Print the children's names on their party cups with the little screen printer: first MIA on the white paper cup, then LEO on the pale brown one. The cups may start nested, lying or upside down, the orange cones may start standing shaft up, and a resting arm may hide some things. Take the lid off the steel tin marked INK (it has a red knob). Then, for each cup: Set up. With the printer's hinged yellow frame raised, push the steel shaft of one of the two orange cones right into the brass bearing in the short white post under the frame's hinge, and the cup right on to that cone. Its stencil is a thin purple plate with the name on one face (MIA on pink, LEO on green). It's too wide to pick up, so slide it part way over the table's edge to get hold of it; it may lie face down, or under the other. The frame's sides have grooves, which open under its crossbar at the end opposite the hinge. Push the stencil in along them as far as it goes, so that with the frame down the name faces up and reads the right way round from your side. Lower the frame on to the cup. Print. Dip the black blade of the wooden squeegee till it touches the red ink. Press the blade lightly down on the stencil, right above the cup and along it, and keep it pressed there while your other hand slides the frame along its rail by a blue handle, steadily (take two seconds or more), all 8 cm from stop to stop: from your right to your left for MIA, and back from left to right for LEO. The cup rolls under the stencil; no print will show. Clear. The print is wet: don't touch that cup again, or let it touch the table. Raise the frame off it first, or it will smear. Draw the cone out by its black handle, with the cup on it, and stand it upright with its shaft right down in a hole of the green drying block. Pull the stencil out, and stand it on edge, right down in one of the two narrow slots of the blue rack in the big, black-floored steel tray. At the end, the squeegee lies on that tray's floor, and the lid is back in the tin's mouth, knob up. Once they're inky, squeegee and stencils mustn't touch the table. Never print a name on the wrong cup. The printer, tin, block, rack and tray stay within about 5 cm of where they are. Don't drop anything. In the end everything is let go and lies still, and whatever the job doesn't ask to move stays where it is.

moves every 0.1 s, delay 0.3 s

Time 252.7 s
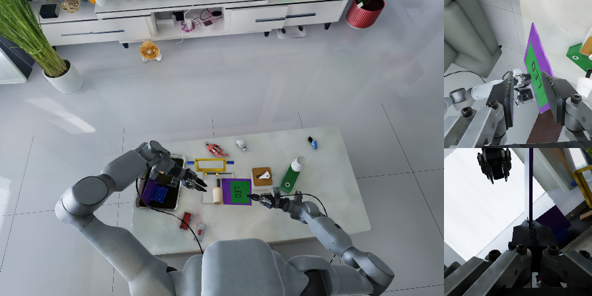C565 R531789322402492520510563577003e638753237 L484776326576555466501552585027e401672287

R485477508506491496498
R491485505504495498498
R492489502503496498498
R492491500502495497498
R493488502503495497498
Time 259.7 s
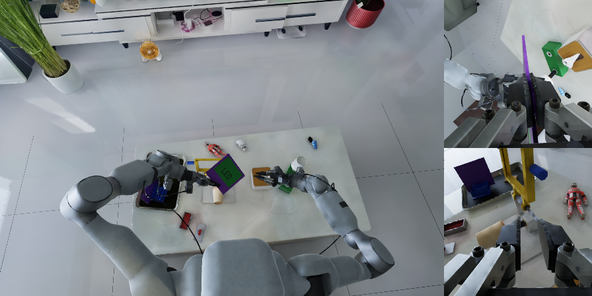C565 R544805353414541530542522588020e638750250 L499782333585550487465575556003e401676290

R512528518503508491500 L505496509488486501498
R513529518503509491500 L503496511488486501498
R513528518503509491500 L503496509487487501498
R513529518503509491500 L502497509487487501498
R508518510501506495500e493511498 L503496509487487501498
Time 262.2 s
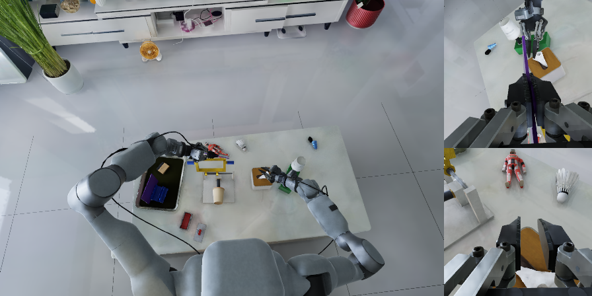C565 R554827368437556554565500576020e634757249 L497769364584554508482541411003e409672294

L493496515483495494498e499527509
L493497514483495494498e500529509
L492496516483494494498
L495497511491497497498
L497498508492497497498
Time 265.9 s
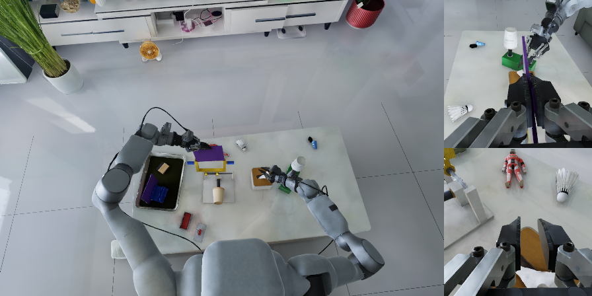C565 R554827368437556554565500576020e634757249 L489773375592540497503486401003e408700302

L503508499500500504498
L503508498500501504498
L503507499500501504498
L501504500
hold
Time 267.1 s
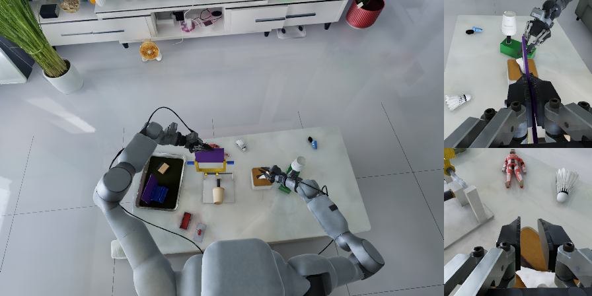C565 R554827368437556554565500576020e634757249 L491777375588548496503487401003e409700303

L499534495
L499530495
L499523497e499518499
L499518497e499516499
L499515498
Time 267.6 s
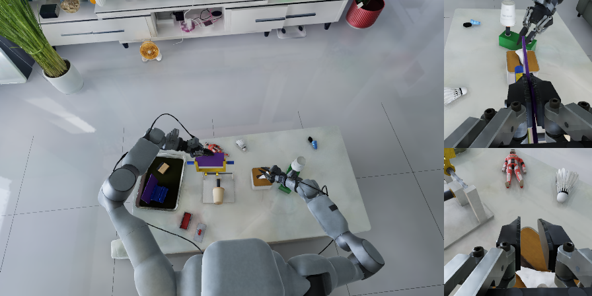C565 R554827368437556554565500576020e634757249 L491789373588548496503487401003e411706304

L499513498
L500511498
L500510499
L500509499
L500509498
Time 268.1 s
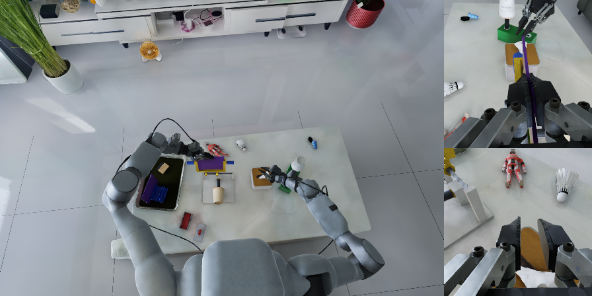C565 R554827368437556554565500576020e634757249 L491797372587548496503487401003e411711304

L500509498
L500507499
L499506499
L499506498
L499505498
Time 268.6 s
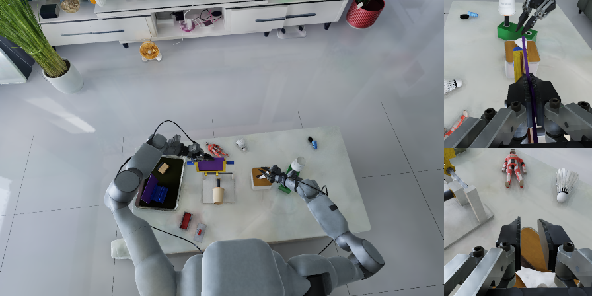C565 R554827368437556554565500576020e634757249 L491800372588548496503487401003e412713304

L499505498
L499506498
L499506498
L499505498
L499505497
L499506497
L499506498
L498505498
L498505498
L498506497
R488493501500493498507 L498506497499500500520
R477485502501486496507 L498505498499500500520
R472476507502484496508 L487498499499500500516
R471477506501484496505 L477488501500500500505
R471478506501483496506 L470484504502498502500
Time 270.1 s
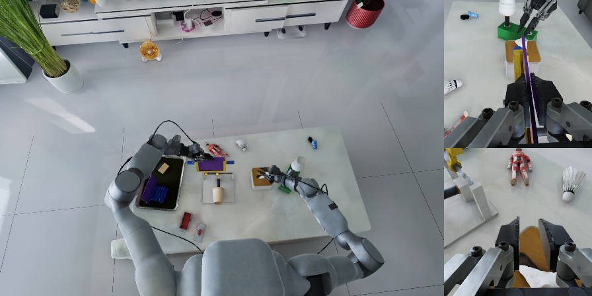C565 R550825367434558547557498582025e633757253 L491801372588548496503486401018e411713304

R471478507501483496500 L470482505503498504500
R472479507501484496505 L474485501507499508500
R472479506501484496500 L475486499510500512500
R472479506501484496505 L476486494510501514500
R472478506501484496500 L477486493510502514500e478468476
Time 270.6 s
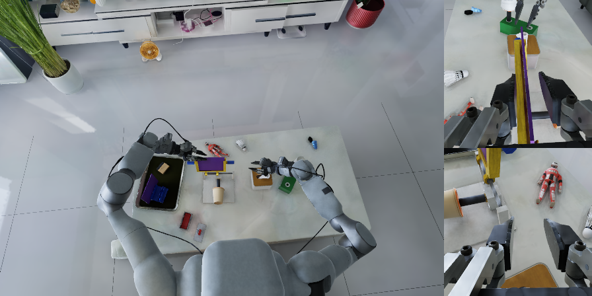C565 R538816369428563528533495594033e629756267 L480796373585552499504490401022e407708301

R472478506501484496510 L478488493510502514500e480473475
R472478506501484496508 L480487496510501513500
R483486505501490498506 L481487495510502514500
R494495504501497499500 L479489495510502514500
R501502501 L480490496510502514500
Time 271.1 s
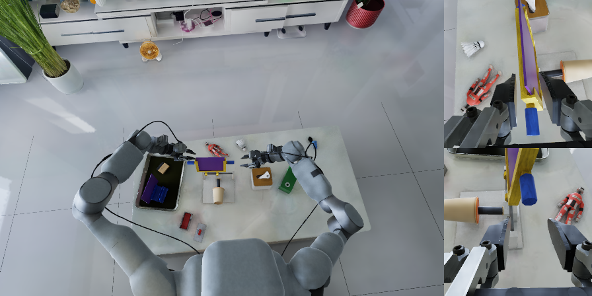C565 R523805370428569505501493600044e621753285 L465791372567573511503512401022e397691290

L481491496509502514500
L490494496505501508500
L492495497505500507500e494495488
L488498498506500509500e493495488
L492494499506501508500
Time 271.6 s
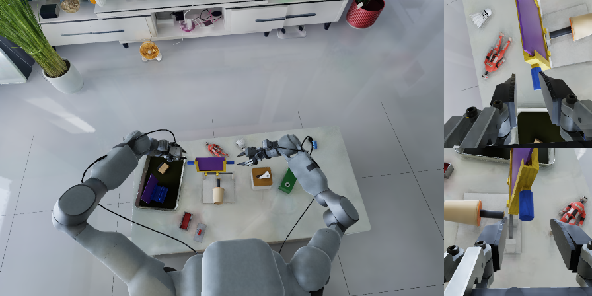C565 R522804371428569504498493600045e617752290 L456787371550584521496527404022e393681282

L496495499503501505500
L495498498502500504500
L493499499503500505500
L493498499504500506500
Re503495501 L493497499504500506500
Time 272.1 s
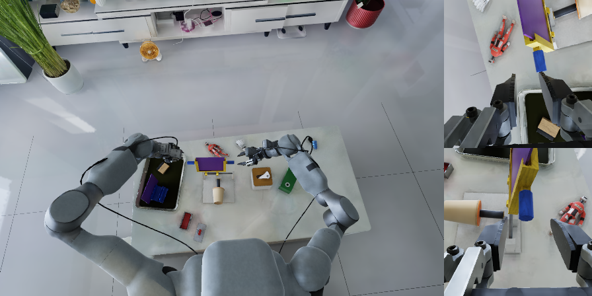C565 R522804372428569504498492600045e617751290 L451785371539588528491534406022e391677278

Re503494502 L494497498503500506500
L496499499502500504500
hold
hold
hold
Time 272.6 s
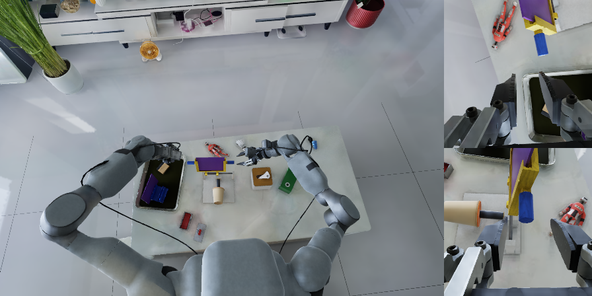C565 R521804371428570504498492600045e618750291 L447784371530589534488539409022e391674276

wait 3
R493508500
R485516500
R480522498500499500494
R482522498500499500494
R484520500499500500488
R484519500499501500492
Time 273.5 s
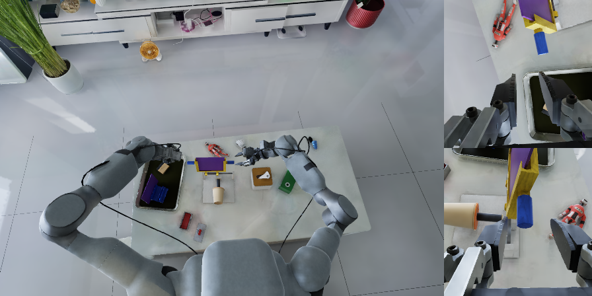C565 R518807372428569504498491600045e616752291 L447785371530589534488539409022e391674275

R491513500499500500479
R498507499499500499482
R502503501500500499488
hold
hold
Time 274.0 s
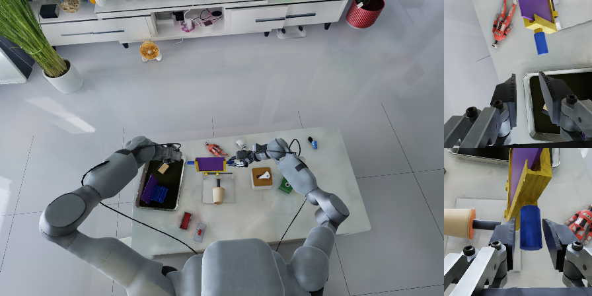C565 R511814372427569504497492600025e611755293 L447785371530589534488539409022e391674275

hold
hold
R500500491507500500500
R501499482515500500500
R500500472518499501500
R497502468519499501500
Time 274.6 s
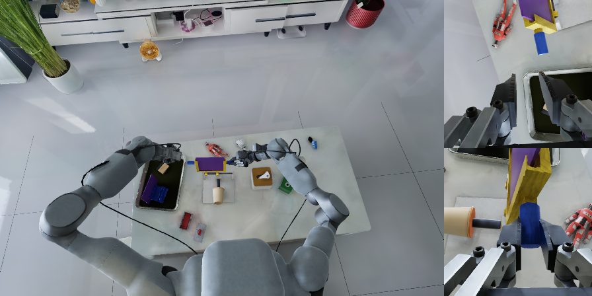C565 R511814372428569505498490599019e612755291 L447785371530589534488539409022e391674275

R497505466519499501500
R497508464518498500500
R498511465517498500500
R497514466517499501500e515504463
R498517467517499501500e511505464
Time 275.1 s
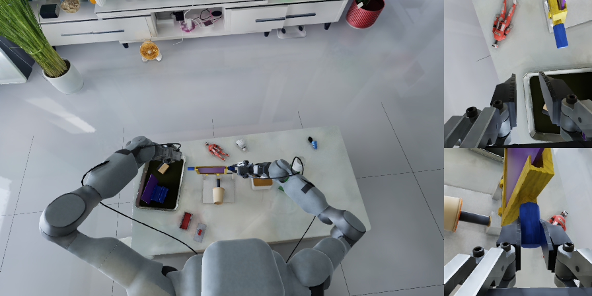C565 R512814363428563530499456590020e625757275 L447785371530589534488539409022e391674275

R499519468517499500500
R501521471517500500500
R501523473517500500500
R501526475517500500500
R501527478517500500500
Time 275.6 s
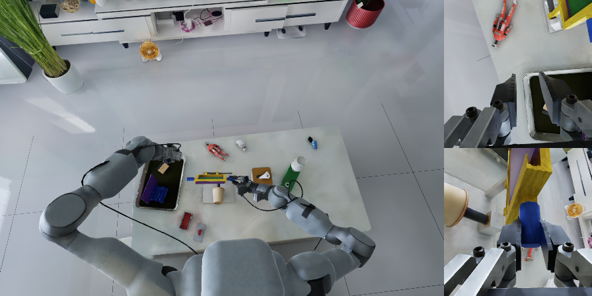C565 R511820349428546551498424566019e631758258 L447785371530589534488539409022e391674275

R501529481517500500500
R502530483517500500500
R502532486517500500500
R503531489516500500500
R503524493509501499500e484517491
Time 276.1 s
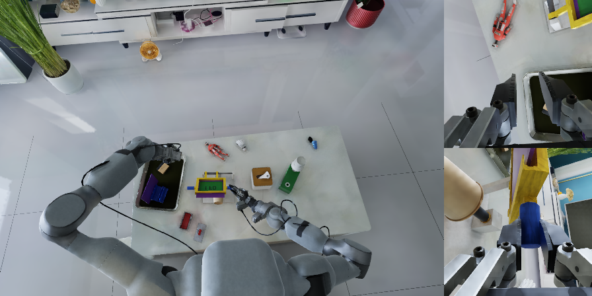C565 R511831341427525564498406535019e628764249 L447785371530589534488539409022e391674275

R503520496508501499500e485515492
R503514499510501500500
R503516499508501500500
R503514499506501500500
R503510500503501499482
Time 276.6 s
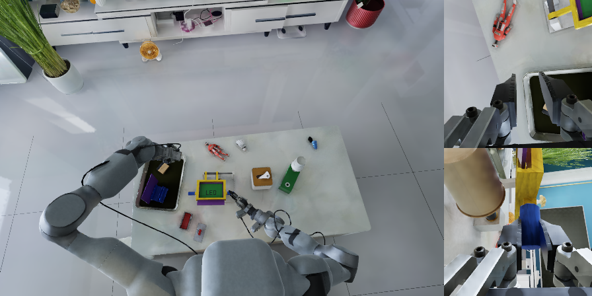C565 R510840337427510567499401513018e621772246 L447785371530589534488539409022e391674275

R502506501500501499482
R501502501500500500483
R501502501
R501502501
R501504501502501500490
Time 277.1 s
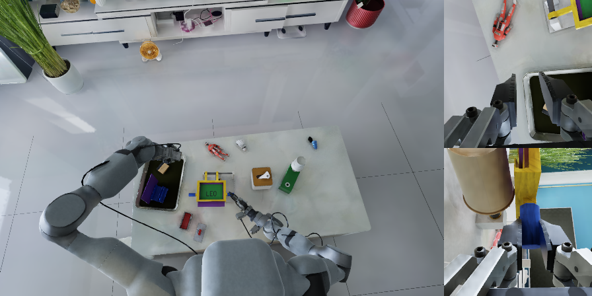C565 R511843337427506568498400507018e617775246 L447785371530589534488539409022e391674275

R500506501504501500490
R500506501503501500490
R499506501504500500490
R499508501505500499490
R499507501504501499490
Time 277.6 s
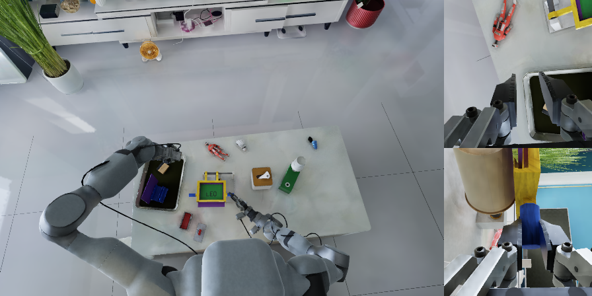C565 R511845337427504568499400504018e615776246 L447785371530589534488539409022e391674275

R499504501
R500502501
R500502501
R500502501
R500502501
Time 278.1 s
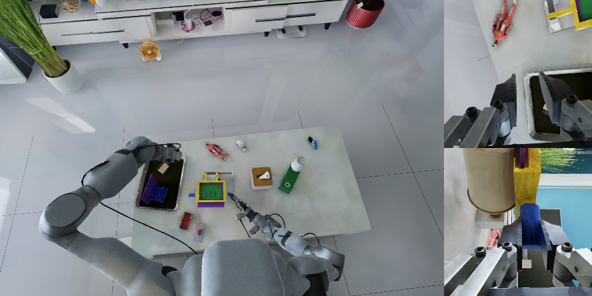C565 R510846337427500569498400498018e612779246 L447785371530589534488539409022e391674276

R500502501
R500502501
R500502501
R500502501
R500502501
R500502501
R500502501
R500502501
R500502501 L494512501500501504510
R500502501 L488523503500503509510
R500502501 L485531503499503511513
R500502501 L484531504499503511508
R500502501 L483531504499503511509
R500502501 L483531504499503511506e509512517
R500502501 L483531504499503511507e508514517
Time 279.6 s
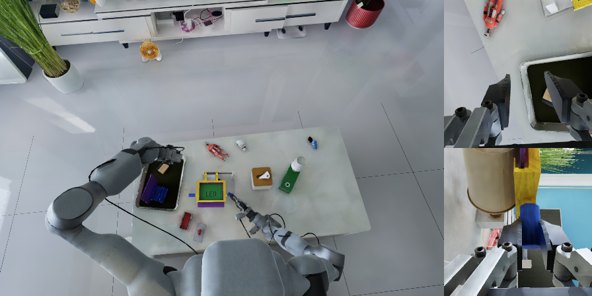C565 R510846337427500569498400498018e612779246 L442794373519592533478537410037e395675281

R500502501 L486531503499502510505
R500502501 L486529504500503511506
R500502501 L484530504500503511500
R500502501 L484531503499503511506
R500502501 L484532503499503511500
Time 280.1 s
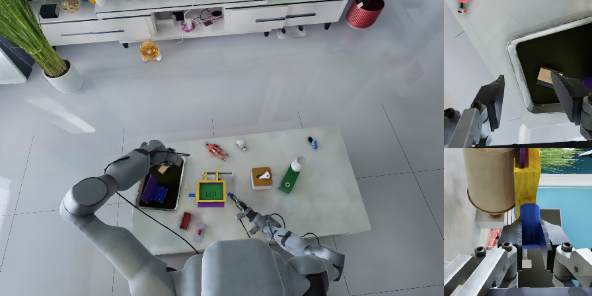C565 R510846337427500569498400498018e612779246 L434808375504594533468532411046e400679289

R500502501 L484531504500503511506
R500502501 L483531504500503512500e513522517
R500502501 L483531504499503512506e513524516
R500502501 L486531503499502510500
R500502501 L486530504500503510506
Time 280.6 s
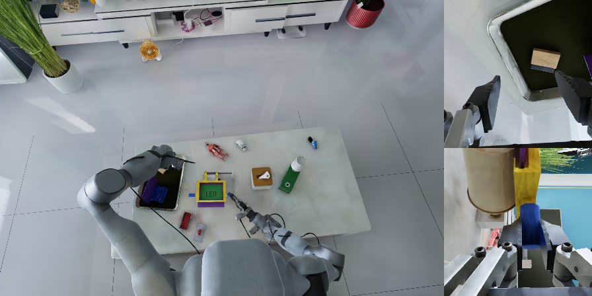C565 R510846337427500569498400498018e612779246 L426822378487593534457525413054e408686299

R500502501 L484531504500503511500
R500502501 L483531503499503512507
R500502501 L483531504499503512505
R500502501 L489519502499501507500
R500502501 L490517501500501506507
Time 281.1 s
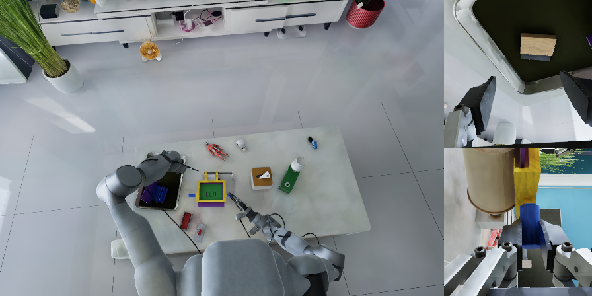C565 R510846337427500569498400498018e612779246 L418837380471589535449516416062e416697306

R500502501 L489516504500502507506
R500502501 L491520501499502507505
R500502501 L494512501500501504500e504515501
R500502501 L494509502500501503511e501513500
R500502501 L495509501500500503511
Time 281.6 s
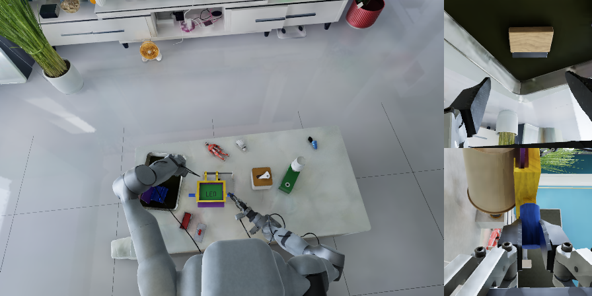C565 R510846337427500569498400498018e612779246 L413847382460584536444508417071e423706311

R500502501 L495510501500500503508
R500502501 L497508501500501503500
R500502501 L495507501500501503500
R500502501 L496507501500501503500
R500502501 L496507501
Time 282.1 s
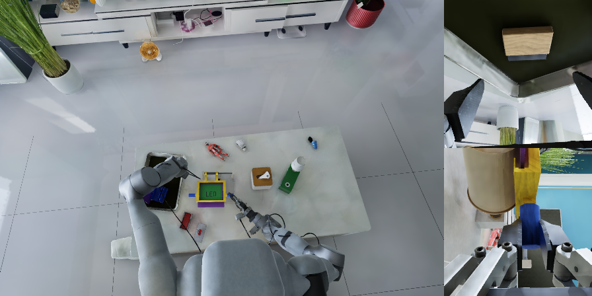C565 R510846337427500569498400498018e612779246 L410851382456582537443505418082e426713312

R500502501 L497506500499500502500
R500502501 L498503500
R500502501 Le498505498
R500502501 Le496504498
R500502501
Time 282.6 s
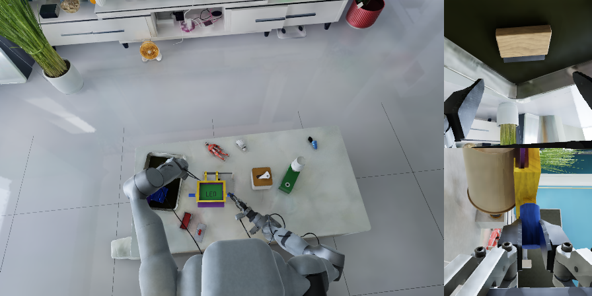C565 R510846337427500569498400498018e612779246 L409854383453580537442503419082e428716312

R500502501
R500502501
R500502501
R500502501
R500502501
R500502501
R500502501
R500502501
R500502501
R500502501 L496512503
R500502501 L493521505
R500502501 L495520504
R500502501 L497516504
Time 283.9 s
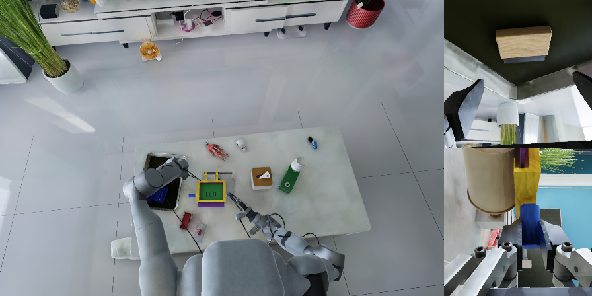C565 R510846337427500569498400498018e612779246 L408855383453580536442503419082e427718312

R500502501 L498513505
R500502501 L498513503
R500502501 L500510503e499515495
R500502501 L500508503e498513495
R500502501 L499509501
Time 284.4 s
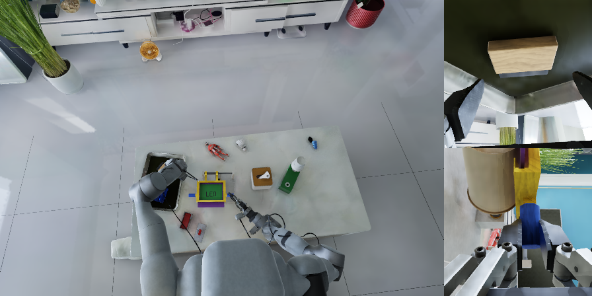C565 R510846337427500569498400498018e612779246 L405863384452580536442502419082e429727311

R500502501 L498508501
R500502501 L500507502
R500502501 L502507503
R500502501 L502504503501501500460
R500502501 L503502502501500500460
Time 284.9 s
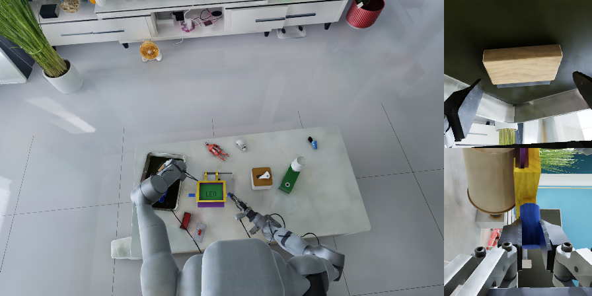C565 R510846337427500569498400498018e612779246 L403867385452580536442502419082e429732309

R500502501 L503500501500500500460
R500502501 L503501500500500500460
R500502501 L503501500500501499460
R500502501 L503501500500501499460
R500502501 L503501500
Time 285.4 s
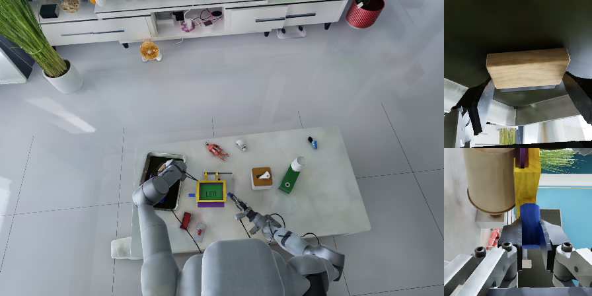C565 R510846337427500569498400498018e612779246 L403868386452580537442503419064e430734309

R500502501 L503501500
R500502501 L503501500
R500502501 L503501500
R500502501 L502501500
R500502501 L502501500
R500502501
R500502501
R500502501
R500502501
R500502501
R500502501
R500502501
R500502501
R500502501 L502501500500500500514
R500502501 L502501500500500500506
R500502501 L502502500500500500505
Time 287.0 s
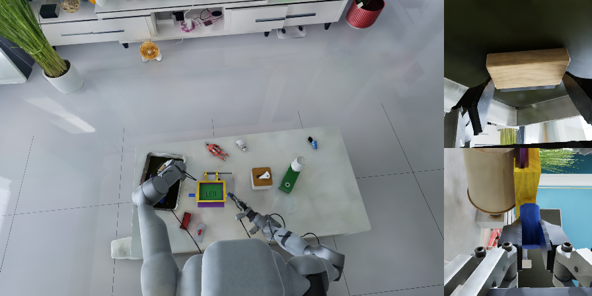C565 R510846337427500569498400498018e612779246 L403868386453580537442503419064e430734309

R500502501 L500502500
R500502501 L499501500500499501460
R500502501 L499500501500499501460
R500502501 L499499501500500500460
R500502501 L498499500500500500460
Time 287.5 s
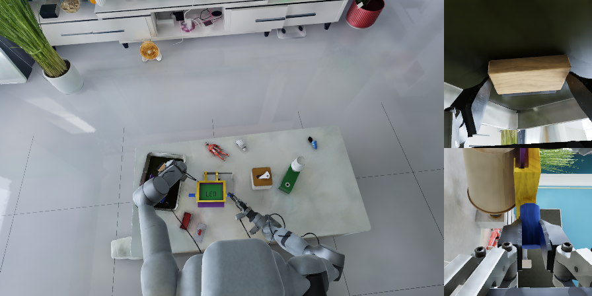C565 R510846337427500569498400498018e612779246 L404870386453580537441503419067e431734309

R500502501 L498499500500499500460
R500502501 L498499500
R500502501 L498499500
R500502501 L498499500
R500502501 L498499500
R500502501
R500502501
R500502501
R500502501
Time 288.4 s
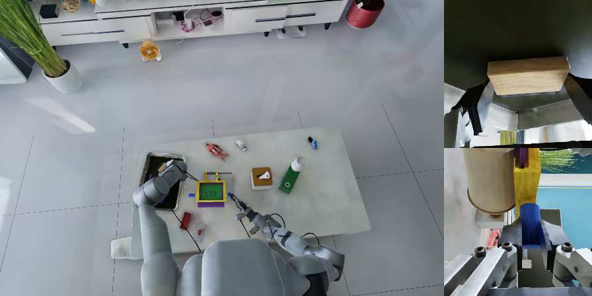C565 R510846337427500569498400498018e612779246 L404870386453580536442502419064e430733309

R500502501
R500502501
R500502501
R500502501
R500502501
R500502501 L500485500
R500502501 L500469500
R500502501 L506465497498499496490
R500502501 L514472490495498493490
R500502501 L521483480493496489490
R500502501 L523488477493496487490e474479491
R500502501 L520490473493496486490e470483487
R500502501 L519490472494496486490
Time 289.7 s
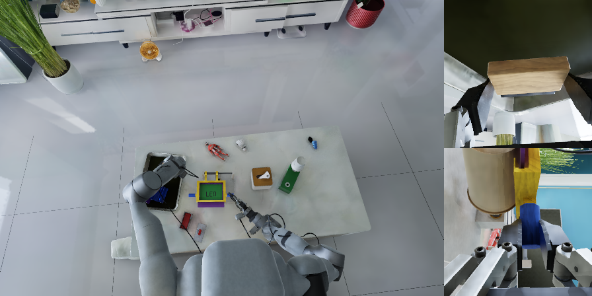C565 R510846337427500569498400498018e612779246 L408858382457585531445502417064e424721310

R500502501 L519490471494496487490
R500502501 L518491470493496487490
R500502501 L517492470494497487490
R500502501 L515492471494497487490
R500502501 L516493469494496486490
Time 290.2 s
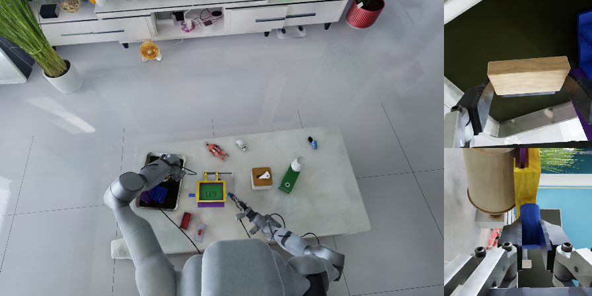C565 R510846337427500569498400498018e612779246 L417854367476596517452503412064e411713304

R500502501 L517493470494496486490e474499477
R500502501 L516495469494497487490e475502476
R500502501 L518497469495497487490
R500502501 L518498468495497486490
R500502501 L517498468494497486490
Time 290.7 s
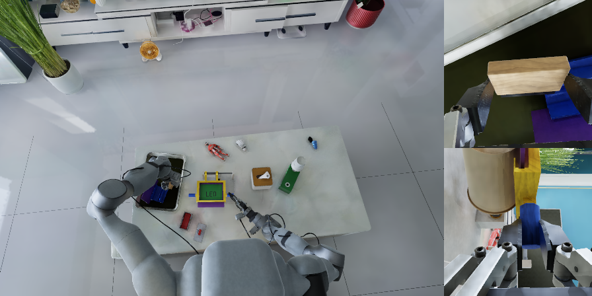C565 R510846337427500569498400498018e612779246 L425851352498600504458503409064e400710295

R500502501 L516500469494496487490
R500502501 L517500468495497487490
R500502501 L517501467495497487490
R500502501 L516501467495497487490
R500502501 L516501468496497487490e486512477
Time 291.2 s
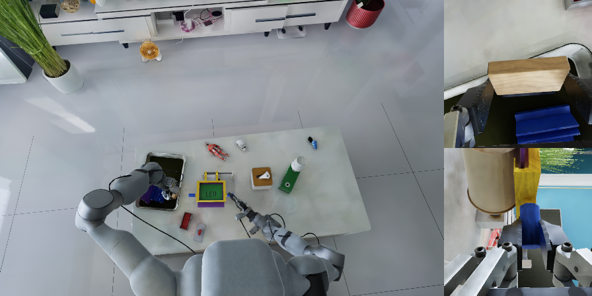C565 R510846337427500569498400498018e612779246 L434850337522598495465503407064e391711286

R500502501 L515502467496497487490e486514476
R500502501 L516502466496497487490
R500502501 L516501467496497487490
R500502501 L513500470496497488490
R500502501 L510500474497498490490
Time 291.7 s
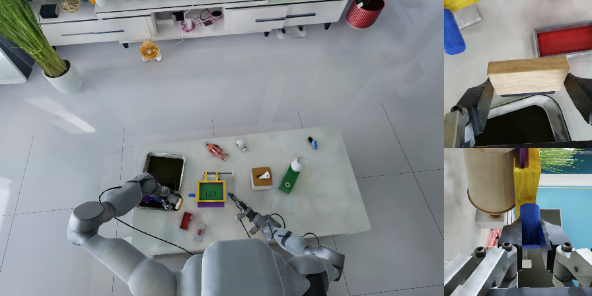C565 R510846337427500569498400498018e612779246 L442850321544589489470503405064e385715276

R500502501 L508500479498498493490
R500502501 L504500488499499496490
R500502501 L505500489499499496490
R500502501 L505499490499499496490
R500502501 L503500489499499496490
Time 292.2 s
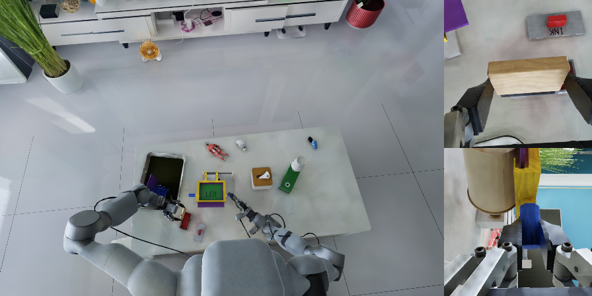C565 R510846337427500569498400498018e612779246 L447850308558580486474502404064e382718270

R500502501 L504499491499499497490e497506490
R500502501 L503500491499499498490e497506490
R500502501 L503499492499499497490
R500502501 L504499492499500497490
R500502501 L502500493499499498490
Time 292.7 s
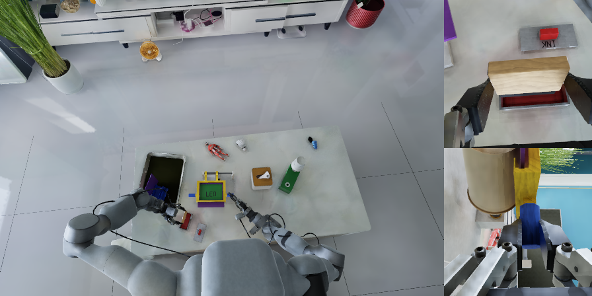C565 R510846337427500569498400498018e612779246 L450850304563576486475502403064e381720268

R500502501 L501499496
R500502501 L500499498
R500502500
R500502501
R500502501
